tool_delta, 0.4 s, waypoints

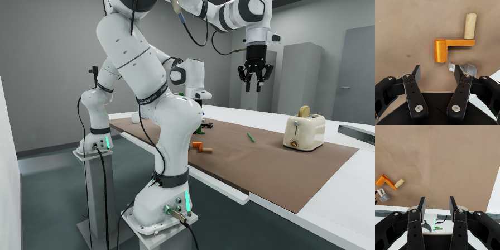R 264 24 784, 0 100 0, 70 0 -72, 42. L 34 238 944, 0 100 5, -11 5 -99, 61. Camera 327, 0 22 98, 100 0 0

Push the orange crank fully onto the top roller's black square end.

R500500500500500500499 L503503508501500498501
